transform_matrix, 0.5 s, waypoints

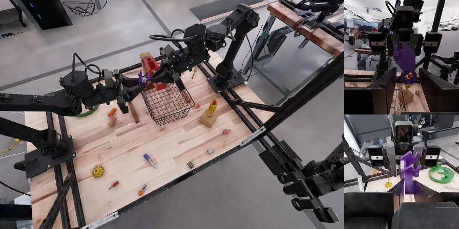R -65 -22 338, 13 94 -33, 98 -18 -13, 11. L -62 24 331, -16 -98 7, -98 17 14, 31. Camera -445 102 774, 44 -23 -87, -46 -89 1
right matrix: 0.182 0.975 0.125 -0.065 0.305 -0.177 0.936 -0.022 0.935 -0.132 -0.329 0.338; gripper: 0.011
left matrix: 0.153 -0.975 -0.161 -0.062 0.049 0.170 -0.984 0.024 0.987 0.142 0.074 0.331; gripper: 0.031

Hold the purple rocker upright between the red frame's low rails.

right matrix: 0.183 0.975 0.123 -0.065 0.304 -0.176 0.936 -0.022 0.935 -0.134 -0.329 0.338; gripper: 0.000
left matrix: 0.153 -0.975 -0.161 -0.058 0.050 0.170 -0.984 0.049 0.987 0.143 0.075 0.329; gripper: 0.032
